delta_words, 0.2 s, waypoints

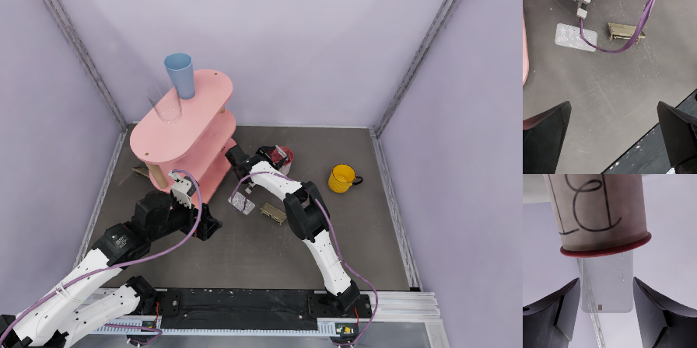R 82 845 609, 58 49 65, -68 -15 71, 54. L -141 746 313, 63 50 59, 77 -34 -53, 88. Camera 973, 2 85 53, 100 -2 0

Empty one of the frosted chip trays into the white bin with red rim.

R left 3 up 17 near 3 tipaway 6 tipright 6 close 12 L right 0
